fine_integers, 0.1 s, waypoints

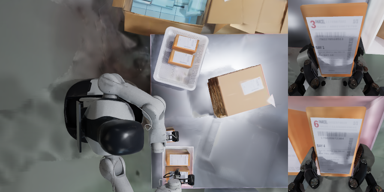R 428 -419 135, 26 0 -96, -1 -100 0, 99. L 323 -133 127, 22 1 -98, 7 -100 0, 90. Camera 185 220 2000, 0 -3 -100, 100 -1 0
42829,-41937,13468,-31125,156,-4190,9938,32255,-13285,12745,-31168,-1019,-3412,9022

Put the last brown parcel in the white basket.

42738,-41995,13373,-31101,-22,-4157,9817,32250,-13246,12793,-31171,-971,-3410,4983
